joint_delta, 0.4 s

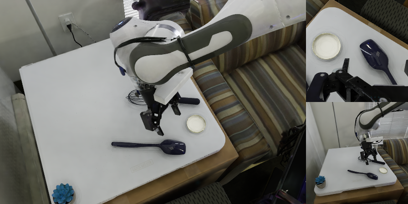R joints -20 62 39 -78 -19 98 19, 566 123 103, -56 15 -82, 7 99 13, 88. Camera 428 435 875, 26 -40 -88, -84 -54 0

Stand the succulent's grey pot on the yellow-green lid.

R531469515456473593500500
